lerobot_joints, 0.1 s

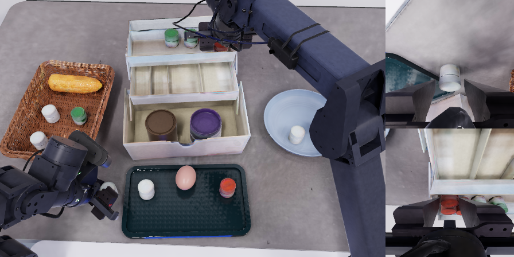R joints 31 130 129 -58 14 21, 497 -46 166, 52 7 -85, -12 99 1, 35. L joints -29 56 17 -20 5 11, 191 189 30, 40 -32 -86, 63 78 0, 42. Camera -102 -8 715, 56 3 -83, 4 -100 0
{"right_j1.pos": 30.7, "right_j2.pos": 130.3, "right_j3.pos": 128.7, "right_j4.pos": -57.7, "right_j5.pos": 14.1, "right_j6.pos": 21.2, "right_grip.pos": 40, "left_j1.pos": -28.8, "left_j2.pos": 55.7, "left_j3.pos": 17.0, "left_j4.pos": -20.2, "left_j5.pos": 5.0, "left_j6.pos": 10.7, "left_grip.pos": 48}

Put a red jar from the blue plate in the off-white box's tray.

{"right_j1.pos": 30.6, "right_j2.pos": 131.0, "right_j3.pos": 130.3, "right_j4.pos": -58.9, "right_j5.pos": 13.6, "right_j6.pos": 21.5, "right_grip.pos": 54, "left_j1.pos": -28.7, "left_j2.pos": 55.7, "left_j3.pos": 16.9, "left_j4.pos": -20.0, "left_j5.pos": 5.0, "left_j6.pos": 10.7, "left_grip.pos": 22}
